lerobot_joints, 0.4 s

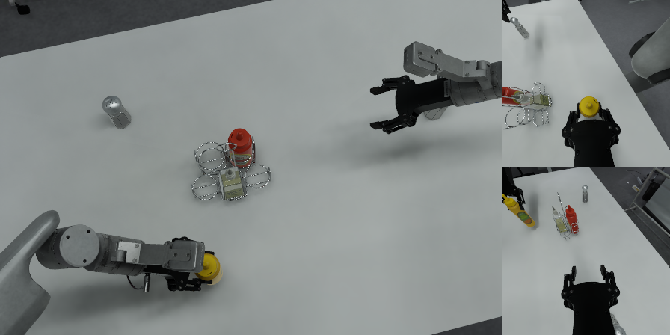R joints 82 66 -107 -70 57 -6 59, 477 -297 171, 24 71 -66, 95 -30 1, 61. L joints -52 60 79 -107 -28 9 -57, 277 84 127, -20 -67 -71, -96 28 1, 41. Camera 172 23 1030, 28 -7 -96, -24 -97 0
{"right_j1.pos": 81.9, "right_j2.pos": 66.2, "right_j3.pos": -107.3, "right_j4.pos": -70.1, "right_j5.pos": 57.5, "right_j6.pos": -5.9, "right_j7.pos": 58.5, "right_grip.pos": 87, "left_j1.pos": -52.3, "left_j2.pos": 60.3, "left_j3.pos": 79.3, "left_j4.pos": -106.8, "left_j5.pos": -28.3, "left_j6.pos": 9.3, "left_j7.pos": -56.7, "left_grip.pos": 58}

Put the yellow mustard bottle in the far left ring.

{"right_j1.pos": 76.7, "right_j2.pos": 73.4, "right_j3.pos": -102.8, "right_j4.pos": -69.5, "right_j5.pos": 58.7, "right_j6.pos": -6.4, "right_j7.pos": 56.9, "right_grip.pos": 88, "left_j1.pos": -58.8, "left_j2.pos": 55.3, "left_j3.pos": 76.2, "left_j4.pos": -99.3, "left_j5.pos": -31.0, "left_j6.pos": 11.0, "left_j7.pos": -64.1, "left_grip.pos": 49}
